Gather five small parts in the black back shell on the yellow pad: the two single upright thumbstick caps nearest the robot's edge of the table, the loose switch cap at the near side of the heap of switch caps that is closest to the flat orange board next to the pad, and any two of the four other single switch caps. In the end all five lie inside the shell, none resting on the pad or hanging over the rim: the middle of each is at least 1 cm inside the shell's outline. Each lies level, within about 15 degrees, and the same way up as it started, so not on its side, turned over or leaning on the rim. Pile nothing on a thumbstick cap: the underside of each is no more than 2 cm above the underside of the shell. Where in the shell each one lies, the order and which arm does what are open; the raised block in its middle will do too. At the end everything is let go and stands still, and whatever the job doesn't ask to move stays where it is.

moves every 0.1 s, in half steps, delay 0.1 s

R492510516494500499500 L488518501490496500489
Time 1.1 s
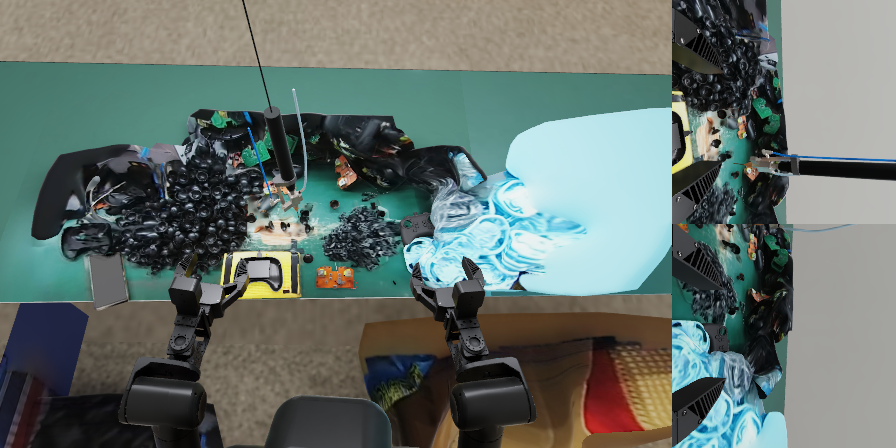C561 R560741365488527596599499513095e572770246 L444738366512524596599500487095e434771246

R484520532490500500500 L477538503480492500489
R476524548487502500491 L471540505479488499476
R472530556486502498491 L470540503479488499480
R471526552487500500492e501486564 L474534502480490500487e445488527
R473530551484500499482e503484563 L472536503478490501480e410476533
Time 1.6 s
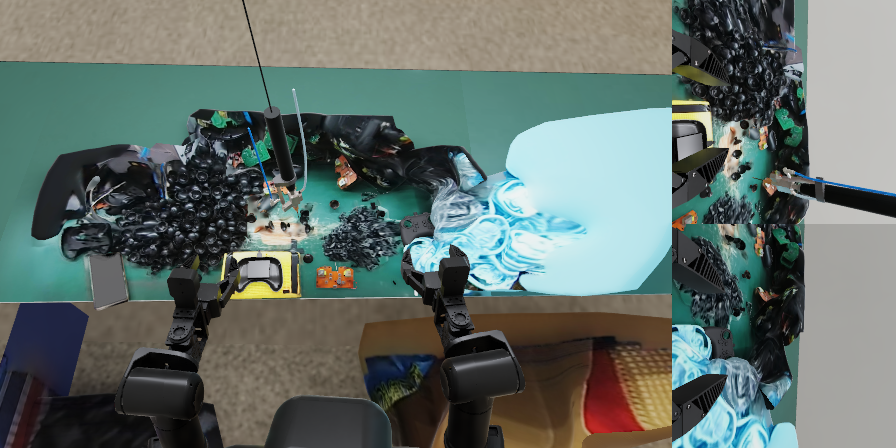C561 R555747375489536592599500512088e569768258 L440748366506539592600498494071e434771254

R480532556485502496485 L456542501474488502484e401470535
R471528555486500498489 L449546499470486500488e413470538
R468532554484500499482 L443550498469484499481e431470538
R471532557484502499485 L444552500469482499484e451474537
R471532555484502499489e490470560 L452550503472484499488e459478529
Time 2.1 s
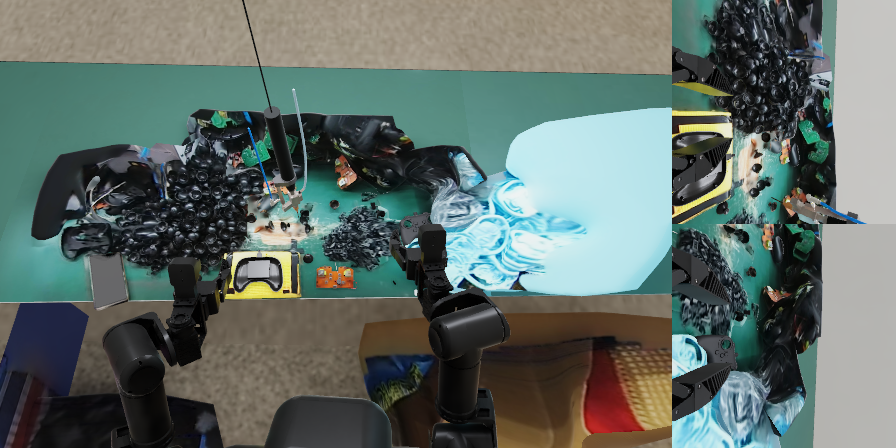C561 R549756388491549587599500511066e566764274 L433758366498556583600498503047e420766260

R471532555484500499482e498466560 L469546506477490500485
R478532560483502498485 L475544504477492500488
R474530555483502498489 L477542503477492500492e446470508
R468532554484500499482 L475540504487494500500e450478487
R474536555484500499485e498454554 L473544501
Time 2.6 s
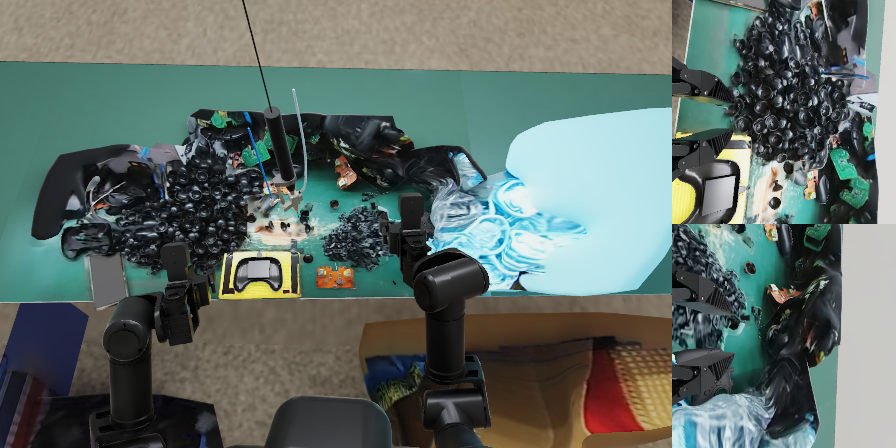C561 R541765404493563578600500509042e561754290 L424770367491572569599500513030e409760263

R473534553484500499489e504450555 L474544499
R481538552483502498489 L477534500e465488467
R477540550483502498492 L482526499e452478466
R475536544486502498494 L485526496
R480530533492500499500e504454535 L495516496
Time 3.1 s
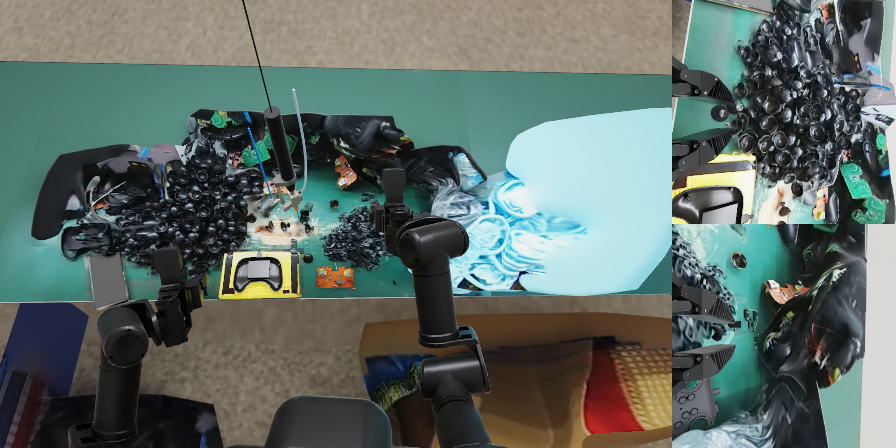C561 R535774416494572569600500508025e559743301 L419778367491572569599499514030e402758258

R487526525494500499500e511464524 L499504498e480488490
R500526520 Le476484491
R496518518496500498500 L502502499
R496514511 L503504498
R494506509
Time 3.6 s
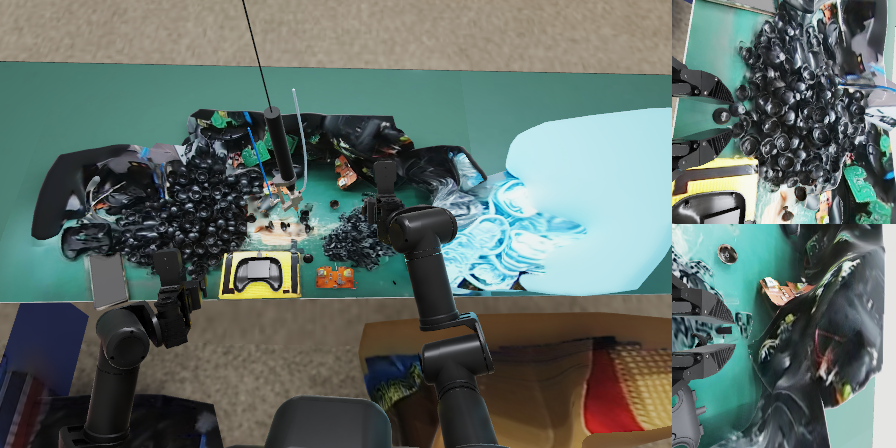C561 R532780421495575566600500508024e560735307 L418779367491572569599500514030e399756256

R494510509e516484508
R494510509e517482510 Le486490495
R508512511 Le486490495
R499512508
R498508507 L504500499
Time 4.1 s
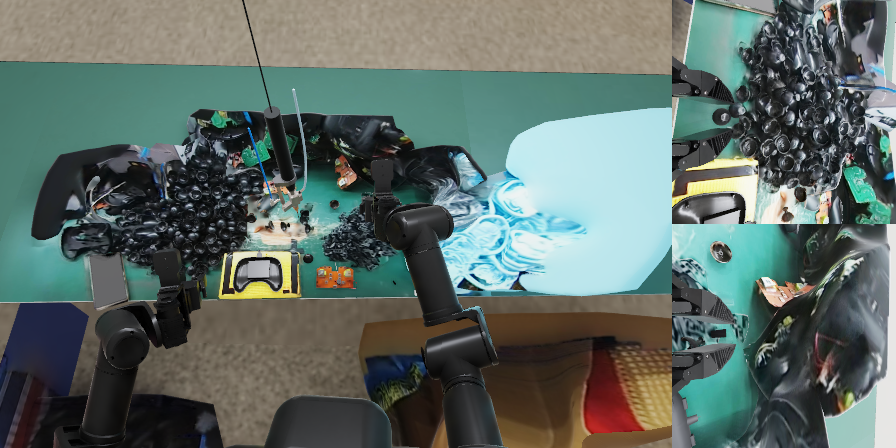C561 R531783424495575565600500508024e561731309 L418779367490572569599500514030e397754256

R497502502 L504500499
Re508494504
Re510494503
R507500502
hold
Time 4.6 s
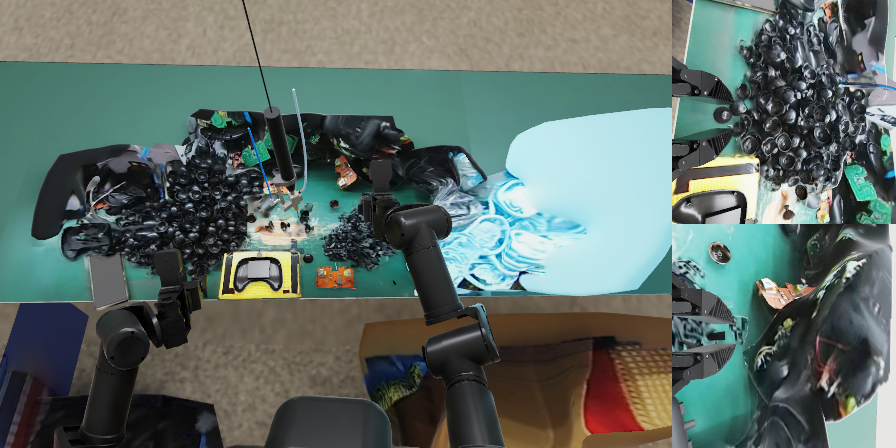C561 R530783424494575565600500509024e561730310 L419779367491572569599500513030e397754256

hold
hold
R504510502500496500500 L498510507
R504520502500490500500 L496522515
R506524501502494499500 L498528517
R504522499 L499524516
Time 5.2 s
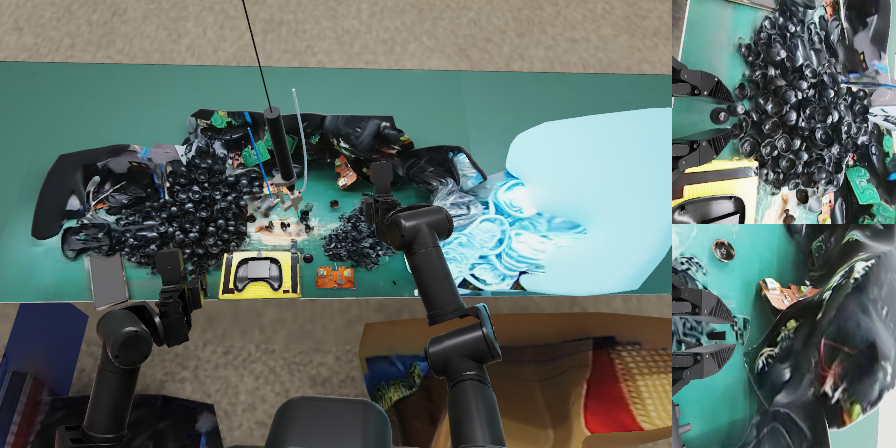C561 R531786424492575565599500512024e562730310 L418782369491572569599500513030e398755256

R500520497e508496501 L498516511
R502514499e511490504 L500510507
R506512498498500497495 L501504504500502500495
R505510496498500497495 L501502502500502500495
R505510496497500500494 L498500501501500502494
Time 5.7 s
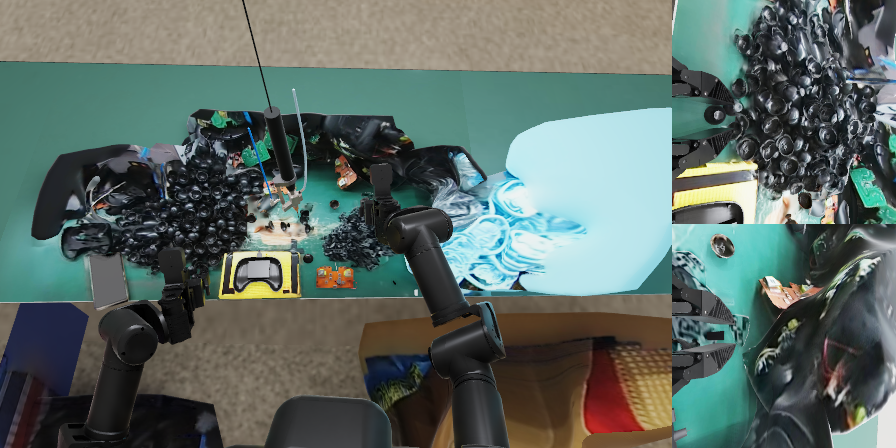C561 R530787425491574566599500513022e564729310 L418785371491572569599500513027e398755257

R504510495497500500494 L498500501500500500494
R504510495499500498494 L500500500500500500494
R504510495499500498494 L500502500500500500494
R504510495499500498494 L500500500500500500494
R505512494497500500495 L500500500500500500494
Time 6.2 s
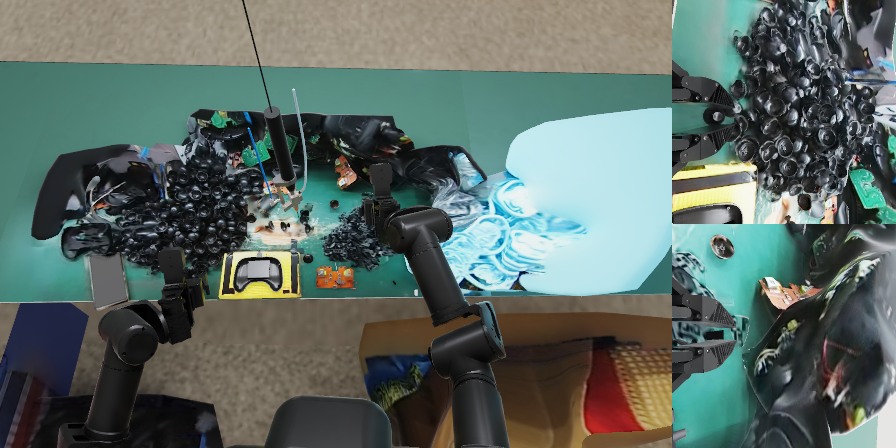C561 R530787425491574566599501513014e564729310 L418785371491572569599500513020e398755256

R506512495496500498495 L500500500500500500495
R506512495498500497495 L500500500500500500495
R505512494499500498495 L500500500500500500507
R502512493499500498495
R504512495497500500507
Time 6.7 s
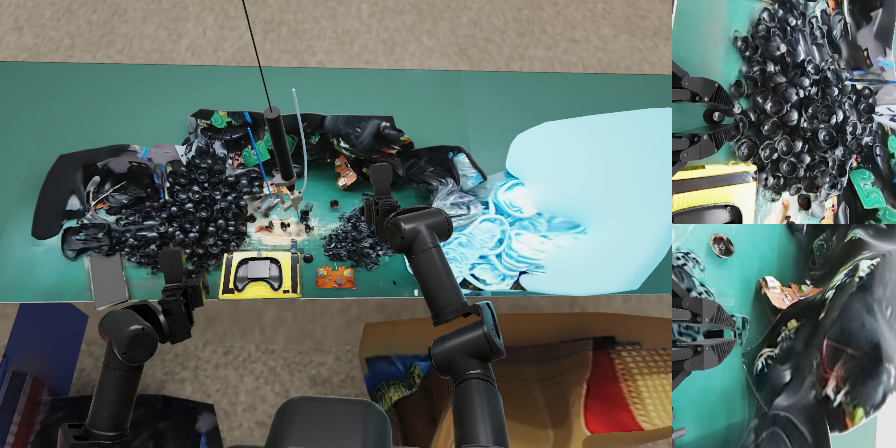C561 R530787425491574566599500513011e564729310 L418785371491572569599500513019e398755257

R504512495 L500484500
R504512495 L500470503
R502512493 L499474506
R502512493 L499480498
R502512493 L500480493
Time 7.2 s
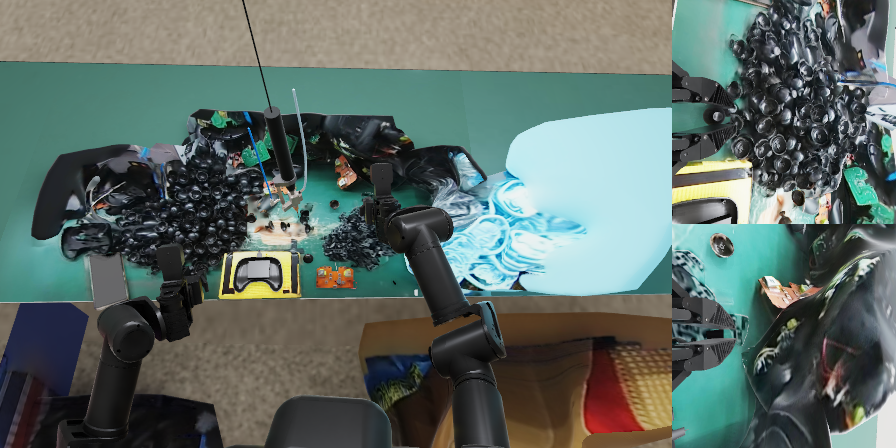C561 R530787425491574566599501513011e564729310 L418781371491572569599500513019e398754258

R502512493 L498480494
R502512493 L499482496
R502512493e510494503 L499484496
R502512493e512492503 L499484496
R505510494 L499484496
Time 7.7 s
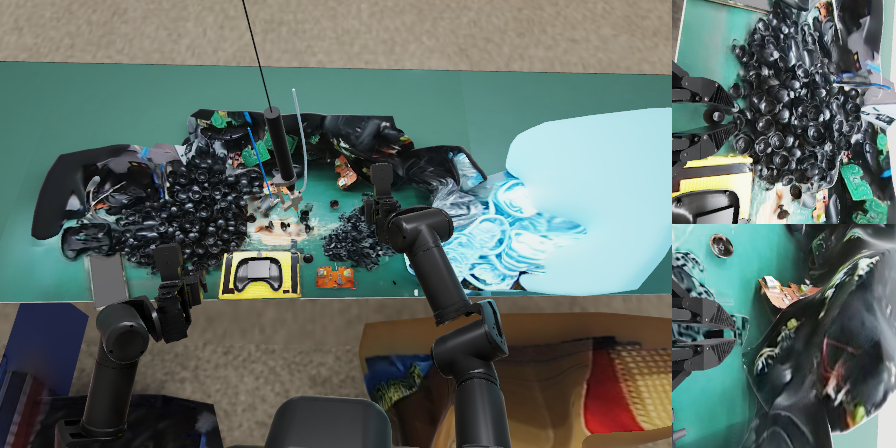C561 R530787425491574566599501513011e565728310 L418777369491572569599500513019e397754258

R504510495 L499486498e486488498
R504510495 L497492500e488490497
R504510495
R504510495
R504510495
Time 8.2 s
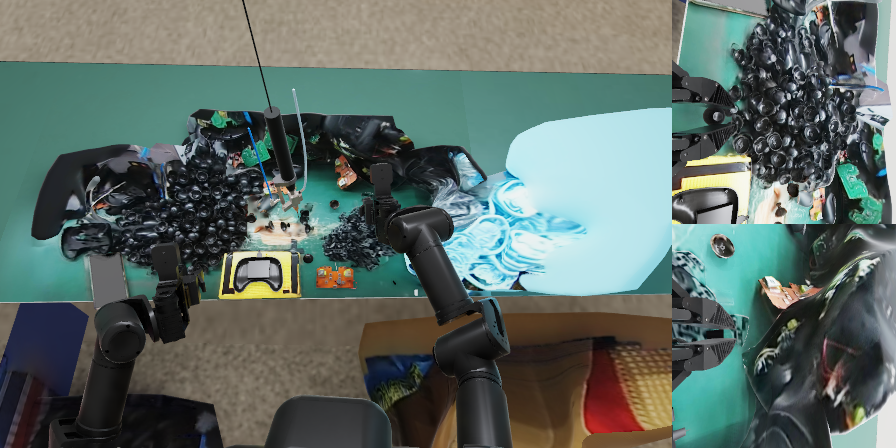C561 R530787425491574566599501513011e566728311 L418775369491572569599500513019e396753259

R504510495
R504510495
R504510495
R504510495
R504510495 L521500501500504500500
R504510495 L542498503500506500500
R504510495 L565496506500508500500
R504510495 L573496507502510499500
R504510495 L570496507500510497500
R504502495 L568496506500508500500
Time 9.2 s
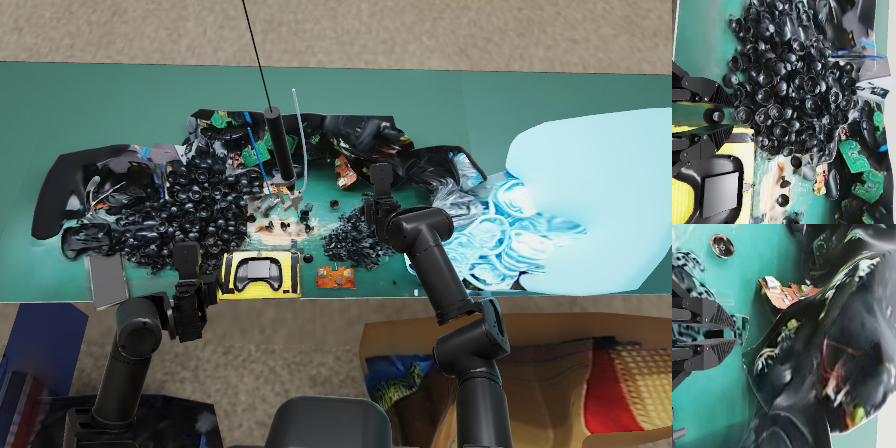C561 R530787425491574566599501513011e566728311 L431775369495572569600500507019e400755263

R505492494 L572496508500510500500
R504488495e514486505 L560498507500508500500
R489466498499498498500e509478508 L552502506500506500500
R478446501500496497500 L556510505500508500500e515502516
R447454500503488500500 L542514503e509502508
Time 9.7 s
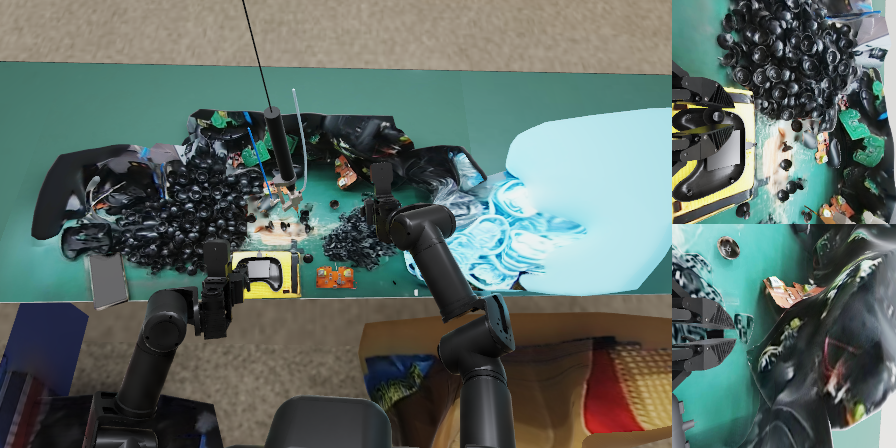C561 R530784423492576564599499513011e567726311 L447775371500572570600500500019e406757269

R429476496503482500500 L525514503
R426490491500482500500 L518512504
R431490479500484500500 L511510502
R436492468501482502500 L504506502
R435498461501482502500 L498506501
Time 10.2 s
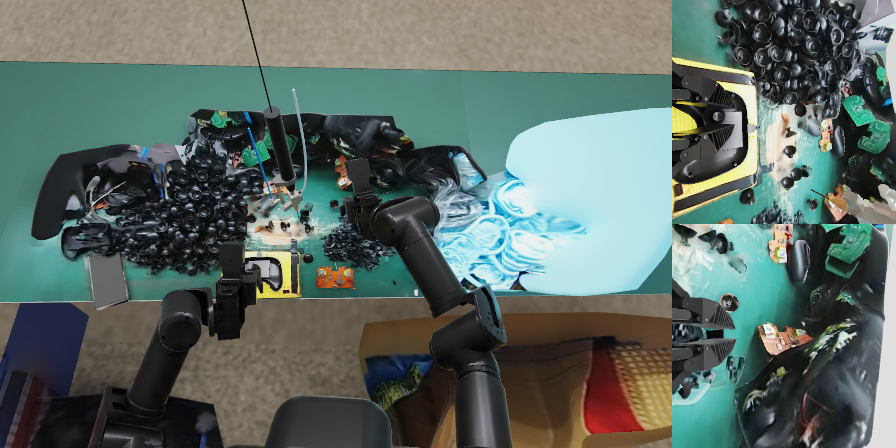C561 R514779420483576563596499527011e564723313 L452778371501572570600500498019e408758270

R448500451500484500500 L500504500500500500514
R453498445500482500500e528516491 L500502500500500500509
R458498444500482500500e531512491 L500500500500498500505
R459498446502486499500
R452496443501488502500
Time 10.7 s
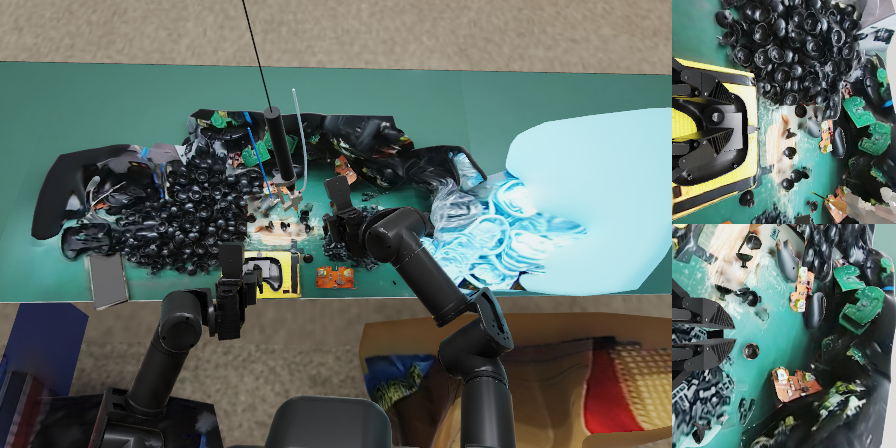C561 R501779407474576560591500541011e567728310 L452778371500572570600500499028e408758269

R452498443501490502500
R450492450 L500488500e491492504
R444492452 L500474497e488488511
R437490453 L497464500
R434488460e474502502 L482460493504504499500
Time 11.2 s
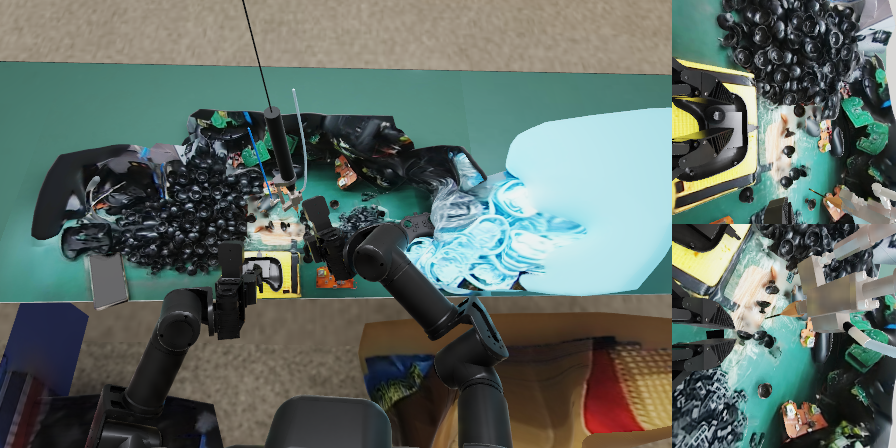C561 R489779394471576559589499545011e566734307 L452775370500572569600500499028e407756270

R432486464e472494506 L463458488507506500500
R434486470 L454458485507506500500
R437488470 L448466481510508500500
R438490472 L436470478510510500500e439470443
R444494472e472488506 L433476478508508501500e443468438
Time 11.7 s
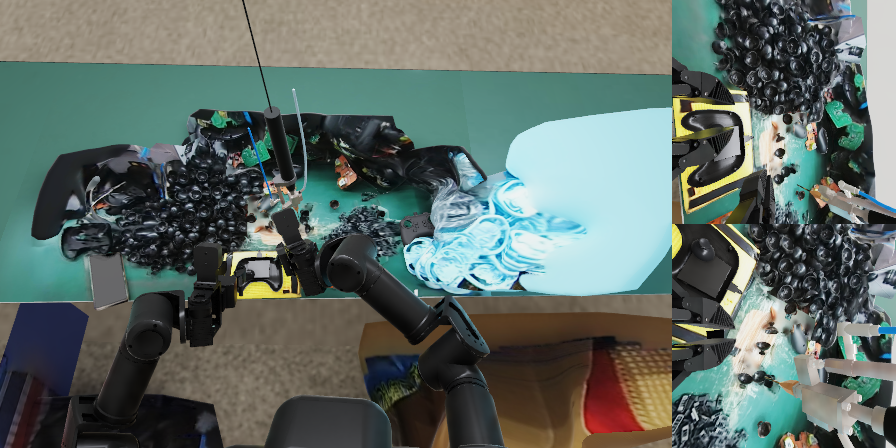C561 R473776385471575559589499546011e558735307 L443765367507567574600498492028e398752264

R451500475e480486507 L437478480511508502500
R464504485 L447484480508508501500
R469506486 L452486483506504501500
R477502490 L466488488506502501500
R486506495e500484510 L473492491504504502500
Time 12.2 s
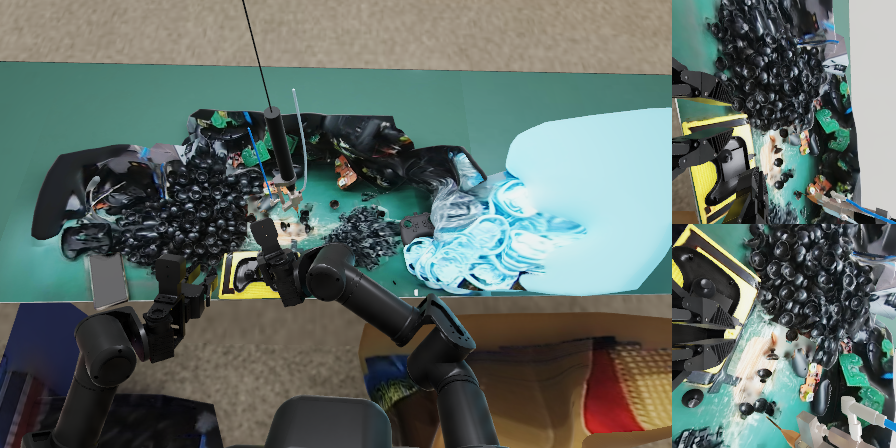C561 R463777380470576558589500546011e553734308 L430760362512561578599499485028e388746251

R490508497e506482511 L477492490e485484474
R500508503 L477492493503502500500
R497506500 L484494495
R497504500 L484496495503502500500
R496504501e503486508 L486494495
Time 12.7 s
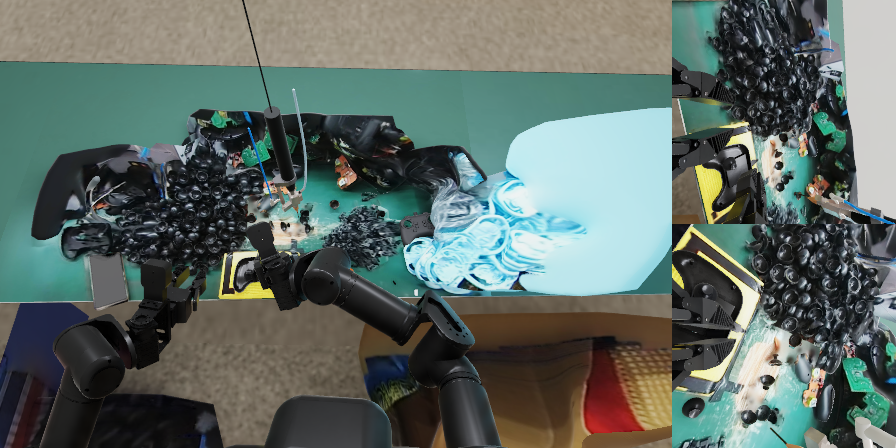C561 R462779379470576558589500546011e553732309 L426759360514560579598500482028e386744246

R494504499e506482511 L489496496
R501504504 L494498499
R500506503
R501504502500500500514 Le494492495
R501500502500500500509 Le494492495
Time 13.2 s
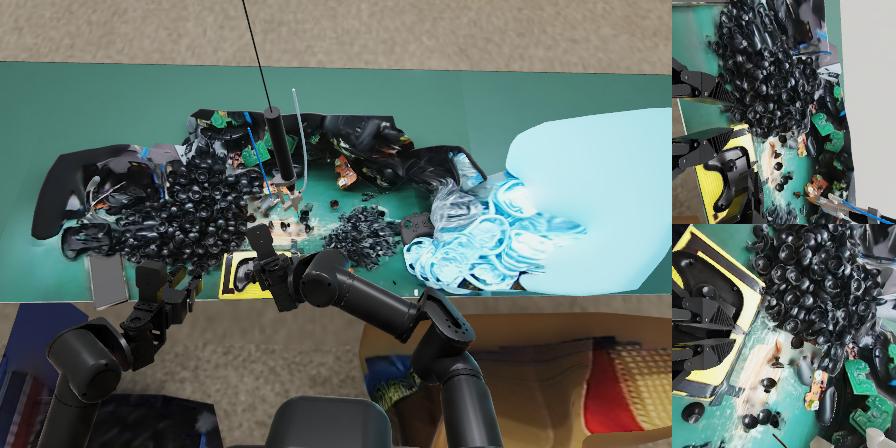C561 R461781379470575558589500546012e553730309 L424758360515559580598500482028e386744244

R500500500500500500506
hold
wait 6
R500490500
R500480500
R517464500
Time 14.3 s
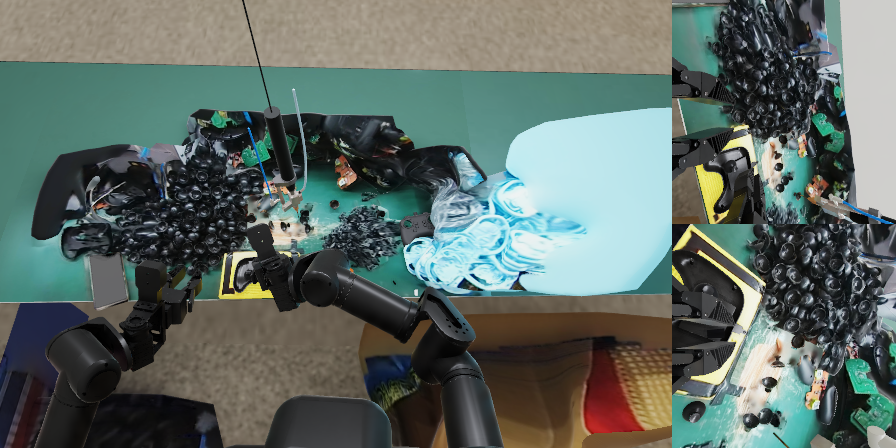C561 R461781379470576558589500546019e554730310 L424758360515559579598500482028e385743244

R533452500
R556466500e560486507 L514502502
R568484496e571492501 L528506507497502500500
R576494498 L534508509
R570498492 L545510513497504502500
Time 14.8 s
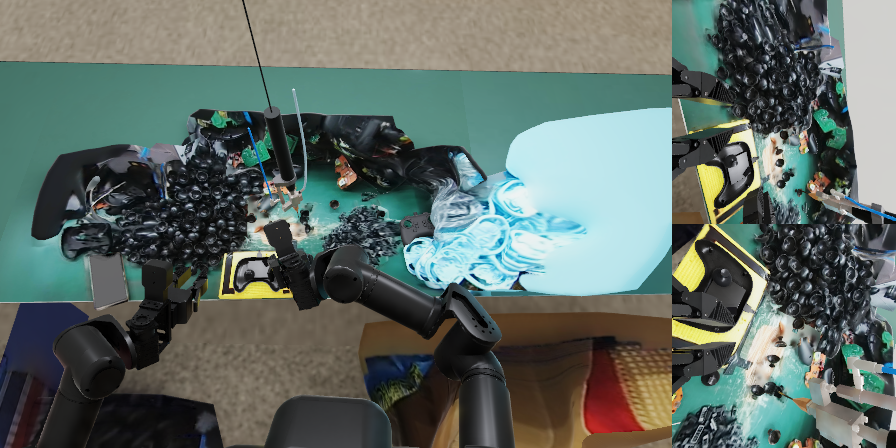C561 R475774377470576558589500546019e567728310 L428759361515560578598500481028e386744247

R570500492 L561512514496504501500
R571502491 L566512518496504501500
R542498496 L541506511
R542500496501498502500 L542506513496504501500
R557500492502494503500 L556512518494504502500
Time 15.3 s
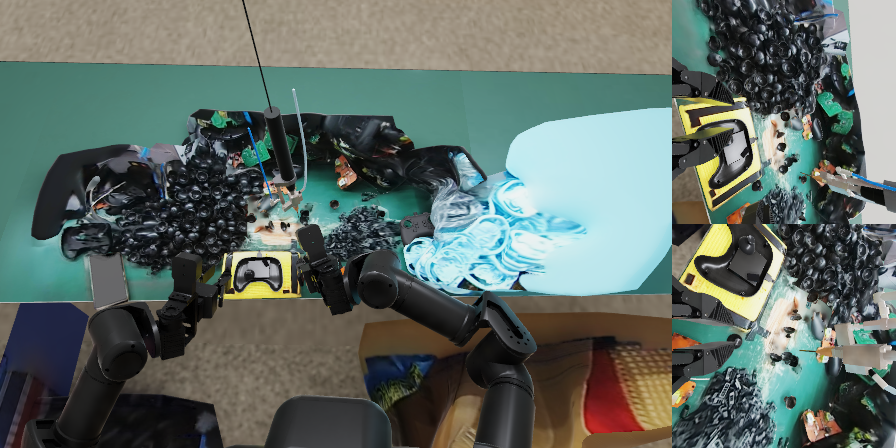C561 R488775375470576558589500546019e581729306 L440762364517563576598500478028e388745256

R578504496 L572516518494506502500
R543498497 L543508510
R542498496503496500500 L543506510498504501500
R558500494504494502500 L555512516497504502500
R578502496504498499500e560502460 L575516516493506500500
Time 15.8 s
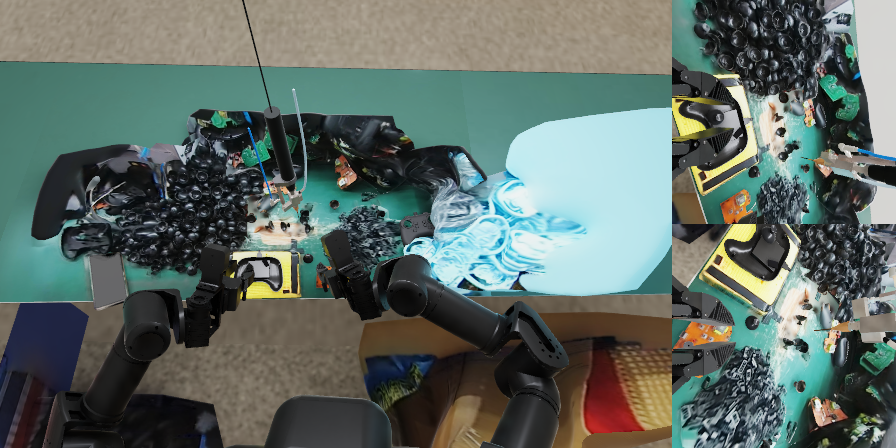C561 R502776373466574558587501550019e594729301 L453765367518566573597500476028e394748267

R542500496e531506474 L543506510
R542500496501498502500 L541506511498504501500
R559500495504496502500 L555512516497504502500
R579502498506498501500 L572516516494506502500
R542500496 L541508511
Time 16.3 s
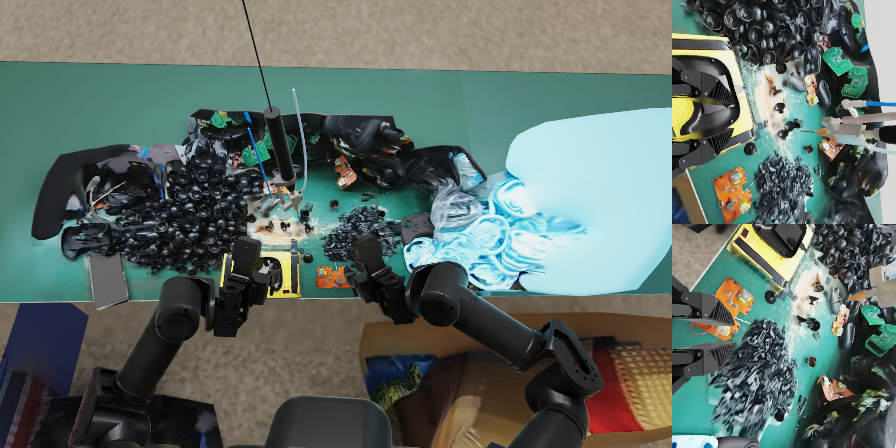C561 R517777371464573558585500552019e606727292 L467769370520570569596500472028e404750277

R543502497503498500500 L540508513e521496527
R556504495503494500500 L553516520498502501500e533498533
R572506498 L562518518
R537500499 L534508512
R527504499504498502500e516502475 L522510513
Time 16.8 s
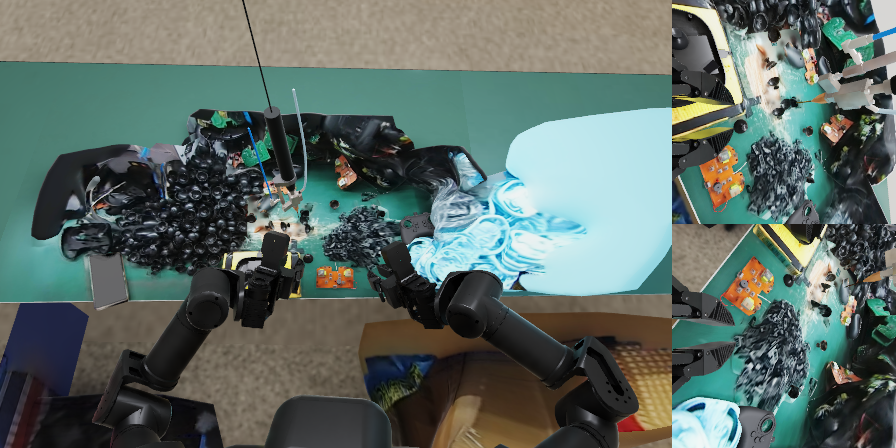C561 R530779370462572558584500555019e616724283 L480773374522571566595499470028e412751284

R532506499e518500471 L522514519
R539510498 L529514515
R527504499 L521510514
R518502501503498500500 L513506510
R517502502 L507508510
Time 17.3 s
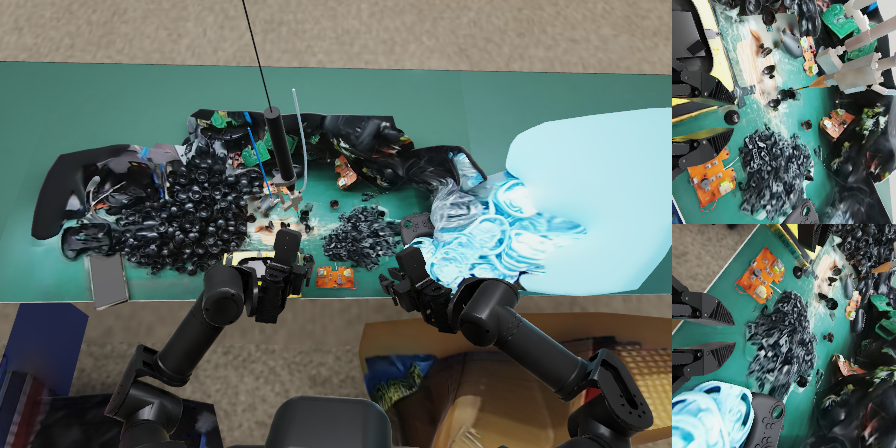C561 R537781369460571558583500556019e620723278 L485776377521571567596499470028e417752287

R516504501 L506508511
R514506499 L506508511
R513506500 L506506511
R516506501 L506508511
R514504502 L506506511
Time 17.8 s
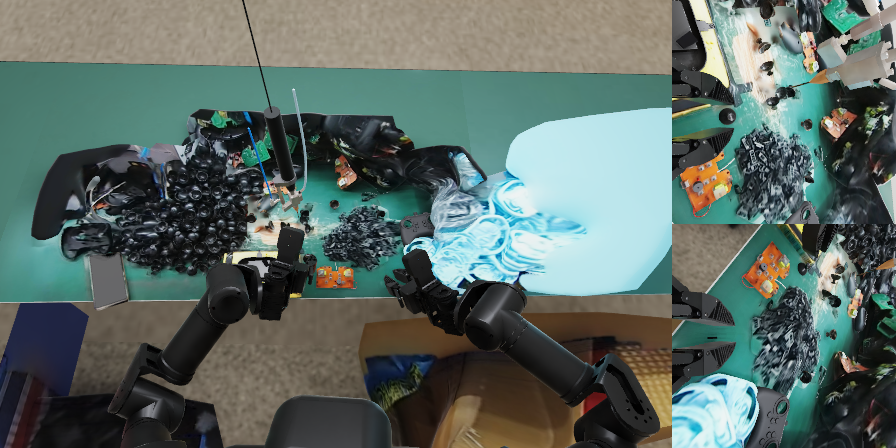C561 R540783368460571558582500557019e621722276 L486779380521571567596499470028e418752288

R508500501 L504502505
R504498502
R502498503
R502498503
R502498503
R502498503
R502496503
R502498503
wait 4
R500508500 L502508506
R500518500500496500500 L504514512
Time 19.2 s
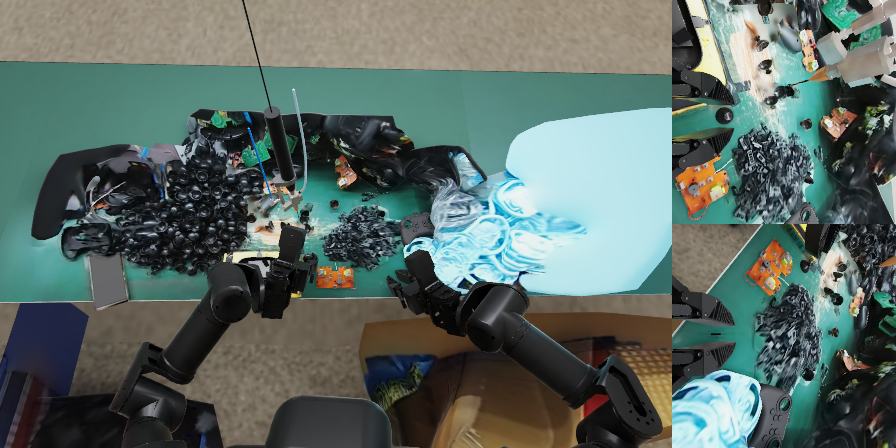C561 R542784368460571559582500557019e622722275 L487779381521571567596500470028e418752288

R499522498 L504520512498500501500
R499516498 L504520512
R496512498 L504520512
R496512498 L504518512
R496508498 L503514508
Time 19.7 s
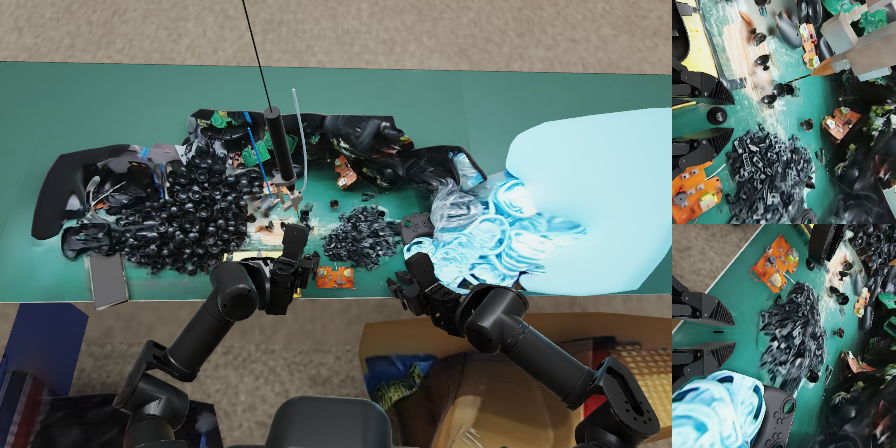C561 R542787369459571558581499558019e622723275 L488783384521571567595500470028e420752289

R498506497 L501512504
R498504497497500500495 L498510501498500501495
R498504497497500500495 L497508500498500501495
R499504496500500500494 L499506498498500501494
R500504497500500500494 L498506497498500501494
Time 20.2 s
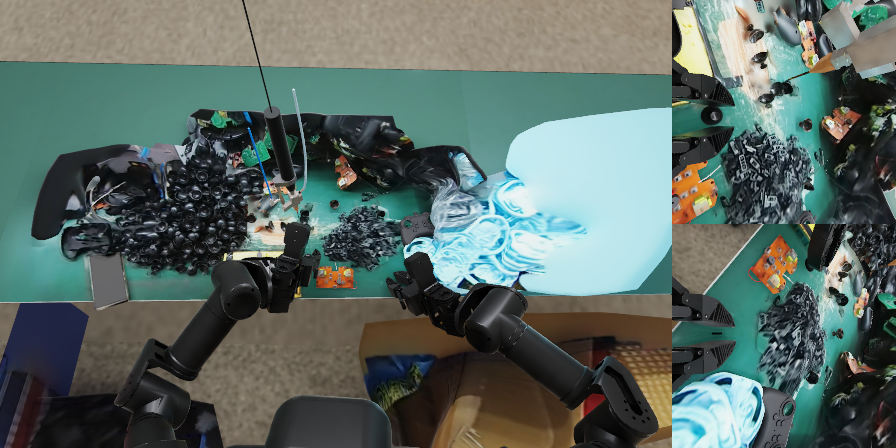C561 R541787369459570558581500558016e621723275 L489784386521571567596500470024e420751290

R502506496499500498495 L498506497498500501494
R503506498499500498495 L499504498498500501494
R503504498499500498495 L499504498498500501494
R503504498499500498495 L499504498497500500494
R503506498499500498495 L499504498497500500494
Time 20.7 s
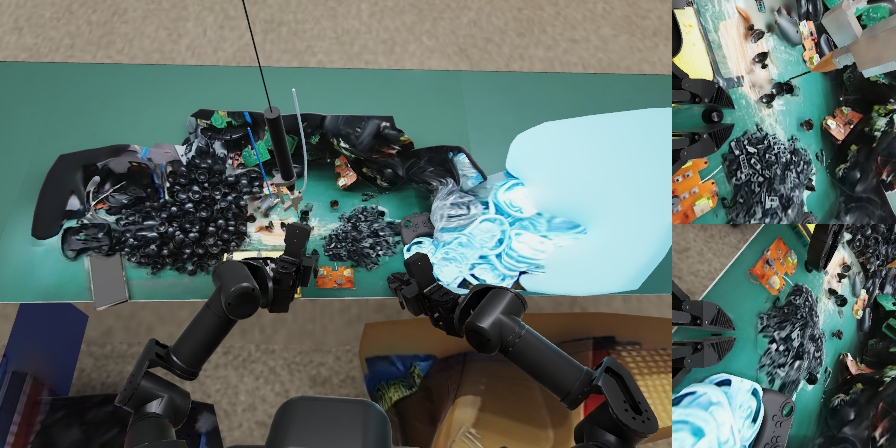C561 R541787369458570558581500558005e621723275 L489785386520572567596500471017e421751290

R503506498 L499504498500500500495
R503506498 L499504498500500500507
R503506498 L500504497
R503506498 L498504497
R503494498499502498507 L499488498
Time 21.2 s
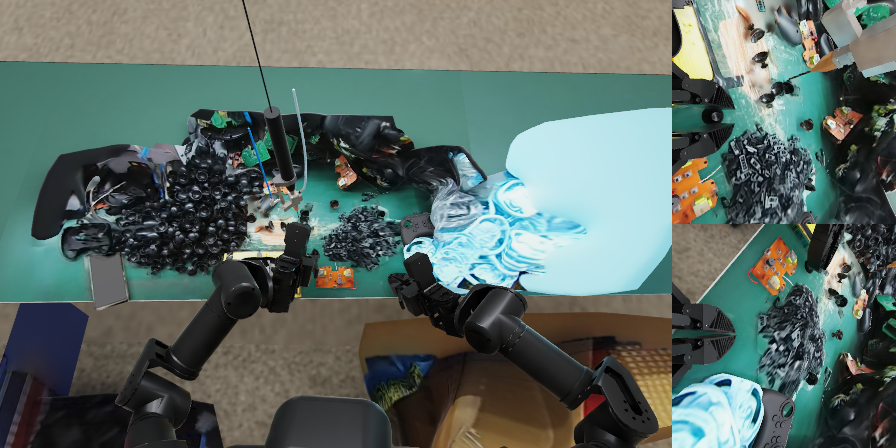C561 R541787369458570558581500558001e621723275 L489785386521571567596500471017e421751290

R504484499 L500472500
R503458500 L497452492
R501434504 L492442483
R499450508 L494464489
R499478506 L497488500
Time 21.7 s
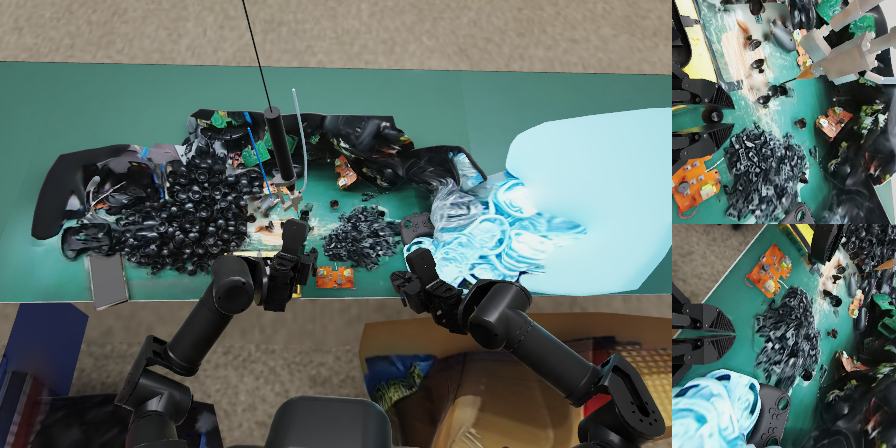C561 R542780368459571557582500558001e622720275 L488776383521572566596500471017e421750291

R500496500
R500496500
R498496501
R498496501
R500496500
R500496500
R498496501
R498496501
R498496501
R498496501
R498496501
R500496500
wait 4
R491496514 L480498497500498500500
R482494526 L458498494
R481496525 L437496493500494500500
R488498517 L431496492
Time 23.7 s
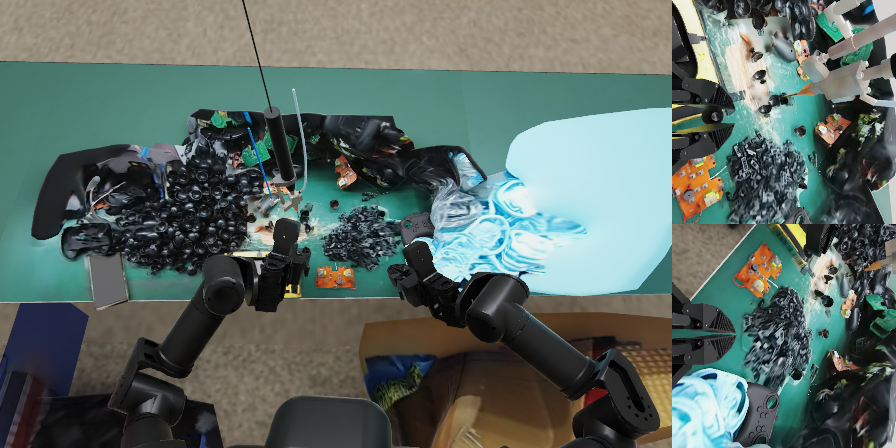C561 R539778371459571558582500558001e620721278 L482775382520572567596500472017e417750289

R491500512 L434496492501496502500
R495500506 L433494491501494502500
L433496488
L442498494500496500500
L447504493500494500500
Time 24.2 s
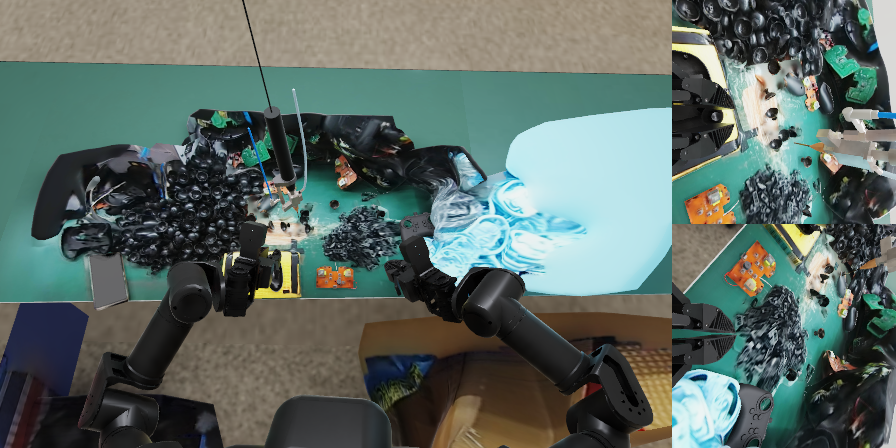C561 R538778373459571558582500558001e619721280 L464774380516572567597500476017e406748283

L447510490
L454514495
L466516498
L486514498
L494508499
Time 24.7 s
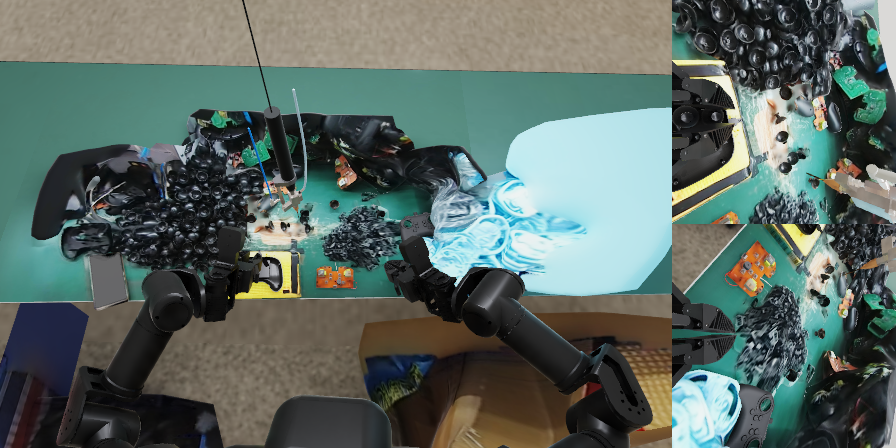C561 R538778373459571558582500558001e619722280 L454778379515572567598500478017e399747277

L502502499500500500514
L502502499500500500511
L501500502500500500508
hold
hold
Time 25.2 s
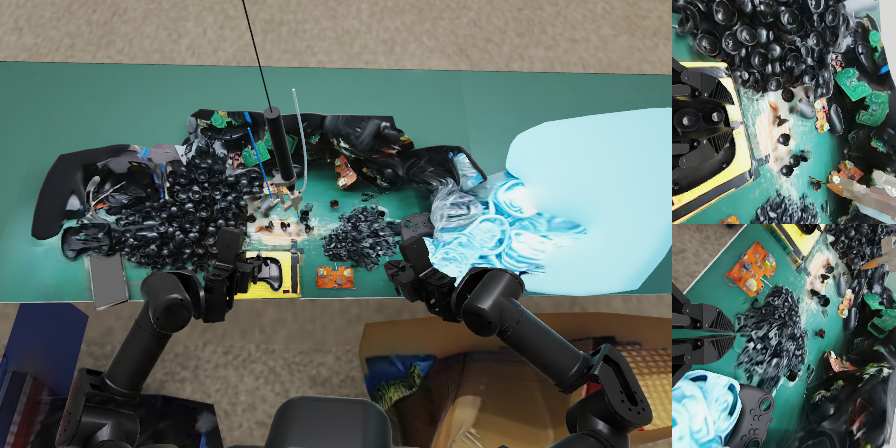C561 R538778373459571558582500558001e619722280 L453778379515572567598500478027e398747276

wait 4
L499478496
L498456494
L478446487506498498500
L457450477509498498500
L451462472507498500500
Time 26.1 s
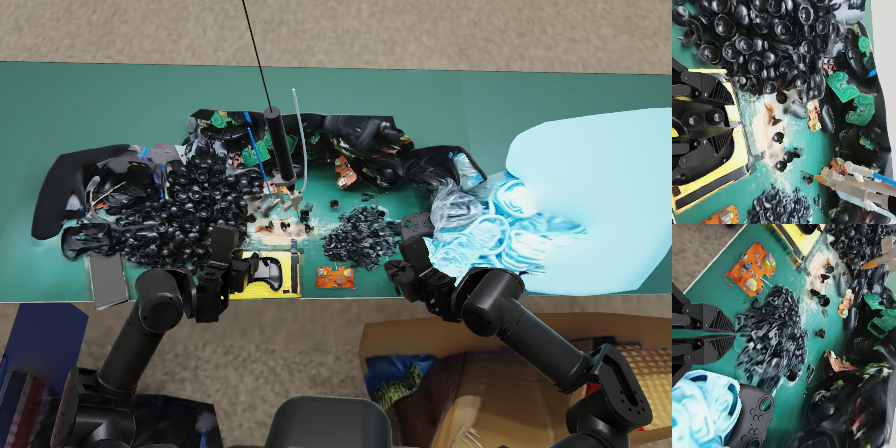C561 R538778373459571558582500558001e619722280 L451770376515571569598500478027e396745275

L451470469509498498500
L446476465509498498500
L439478463510496500500
L460486477507498500500
L466490478504498499500
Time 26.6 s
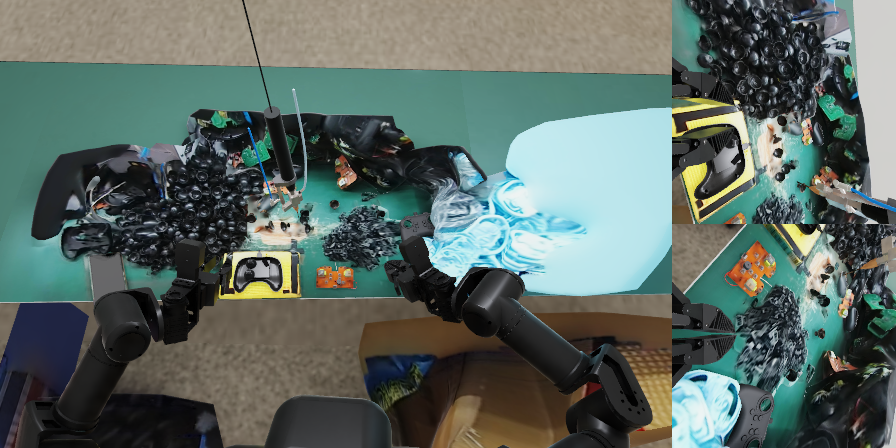C561 R538778373459571558582500558001e619722280 L438763368515565574598500480027e386741261

L462486476506498498500
L457484477507498500500
L467490480
L482494489
L486494491503498500500e501506479
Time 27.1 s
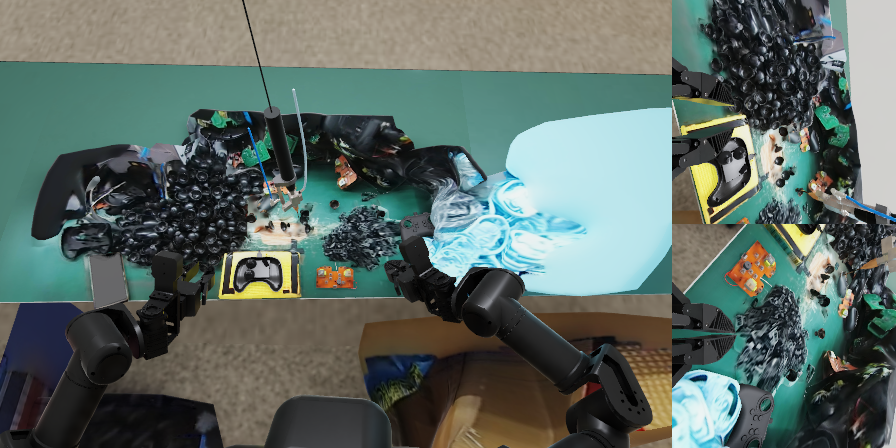C561 R538778373459571558582500558001e619722280 L429760363515562577598500481027e382739250

L486494488e503508475
L484494489504500499500
L486494491
L487496490
L488496491
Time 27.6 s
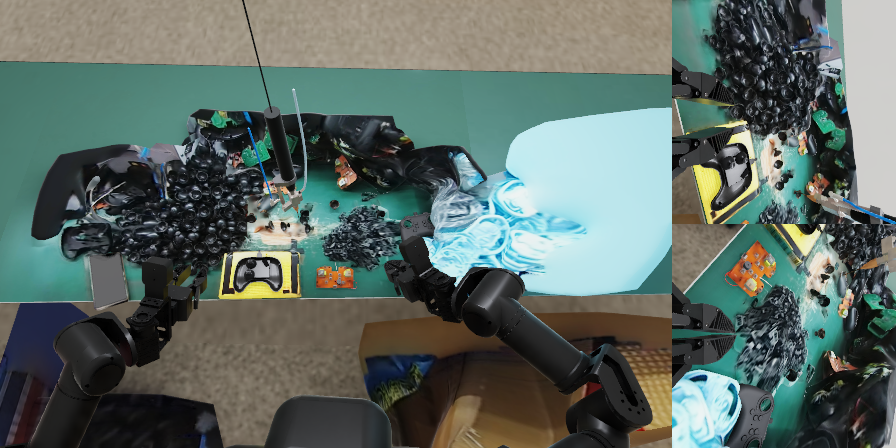C561 R538778373459571558582500558001e619722280 L426758361515560579598500481027e382740245

L490496493503500500500
L491496494
L496498495
hold
hold
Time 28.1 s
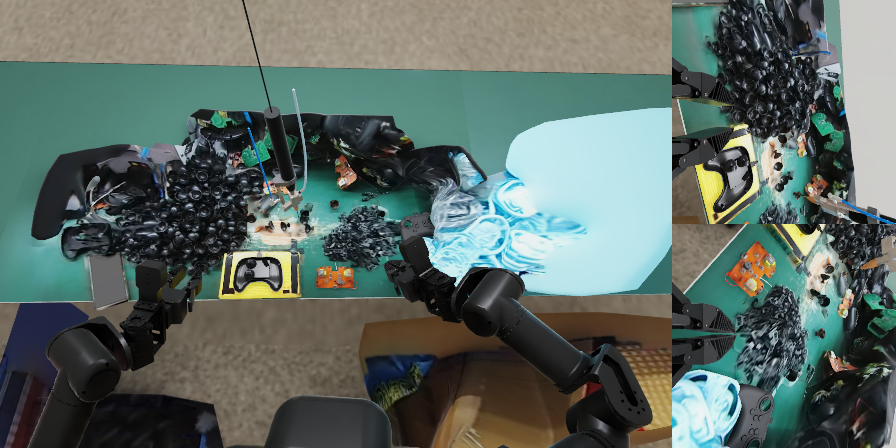C561 R538778373459571558582500558001e618722281 L424758360515559579598500482027e383740243

hold
R478498501
R456498501
R435496497498502501500
R430496498498504501500
R430496498500504503500
